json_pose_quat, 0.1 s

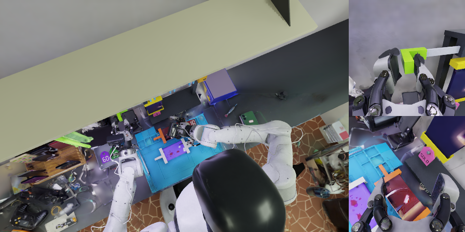R 426 13 141, 62 62 -48, 77 -60 22, 89. L 517 215 325, 94 -20 26, -20 -98 -1, 22. Camera 190 89 1228, 24 -11 -96, -41 -91 0
{"right": {"position": [0.426, 0.013, 0.141], "rotation": [0.134, -0.747, -0.425, -0.494], "gripper": 0.089}, "left": {"position": [0.517, 0.215, 0.325], "rotation": [0.079, 0.604, -0.064, 0.790], "gripper": 0.022}}

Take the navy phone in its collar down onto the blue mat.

{"right": {"position": [0.421, 0.015, 0.154], "rotation": [0.145, -0.733, -0.326, -0.579], "gripper": 0.088}, "left": {"position": [0.517, 0.215, 0.324], "gripper": 0.021}}
